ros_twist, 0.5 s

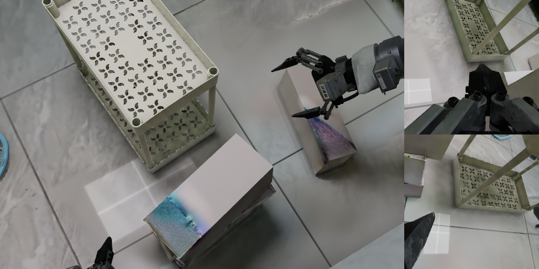R 403 -292 257, 38 70 -61, 84 2 54, 101. L 320 144 223, 72 -51 -47, -24 -82 52, 0. Camera 118 57 1185, 29 -17 -94, -50 -87 0

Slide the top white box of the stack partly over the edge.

right_twist: {linear: {x: -0.026, y: -0.010, z: -0.030}, angular: {x: -0.02, y: -0.41, z: 0.01}}
right_gripper: {position: 0.101}
left_twist: {linear: {x: -0.084, y: -0.051, z: -0.004}, angular: {x: -0.40, y: 0.08, z: -0.10}}
left_gripper: {position: 0.000}
